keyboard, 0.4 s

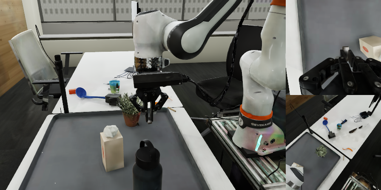R 21 384 682, 3 100 -5, -99 2 -16, 13. Camera 593, 0 40 92, 100 0 0

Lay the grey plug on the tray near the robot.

> d22 s20 i1 q4 x13
